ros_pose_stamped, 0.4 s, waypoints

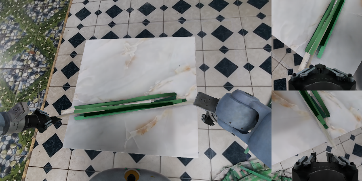R 391 -329 94, 28 9 -95, 89 -40 22, 28. L 344 269 92, 29 -25 -92, -82 -56 -11, 0. Camera 153 -202 869, 38 18 -91, 7 -98 -16
right_pose: {position: {x: 0.3912, y: -0.3290, z: 0.0941}, orientation: {x: 0.824, y: 0.546, z: 0.145, w: 0.040}}
right_gripper: {position: 0.0276}
left_pose: {position: {x: 0.3441, y: 0.2686, z: 0.0923}, orientation: {x: 0.861, y: -0.469, z: 0.192, w: 0.041}}
left_gripper: {position: 0.0000}

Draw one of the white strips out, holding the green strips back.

right_pose: {position: {x: 0.4318, y: -0.3361, z: 0.0741}, orientation: {x: 0.740, y: 0.666, z: 0.004, w: 0.098}}
right_gripper: {position: 0.0267}
left_pose: {position: {x: 0.3658, y: 0.2451, z: 0.0723}, orientation: {x: 0.800, y: -0.598, z: 0.055, w: 0.007}}
left_gripper: {position: 0.0004}
